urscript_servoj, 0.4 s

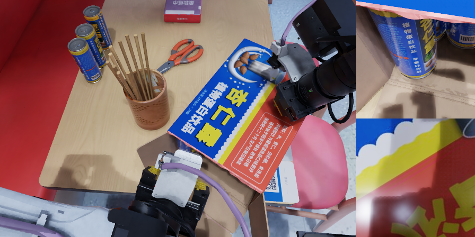R joints 30 77 61 -54 0 1, 255 -166 152, 30 17 -94, 48 -88 0, 0. L joints -98 89 54 -52 -53 -79, 97 38 128, 79 -14 -60, -24 -97 -10, 59. Camera -39 6 581, 50 8 -86, 8 -100 -5
servoj([0.5163, 1.3480, 1.0677, -0.9476, 0.0006, 0.0119]) # right
rq_move(255) # right
servoj([-1.7071, 1.5469, 0.9373, -0.9133, -0.9272, -1.3867]) # left
rq_move(96) # left

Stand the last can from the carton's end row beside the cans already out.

servoj([-1.6809, 1.8283, 1.0018, -0.9366, -1.1095, -1.6895]) # left
rq_move(99) # left
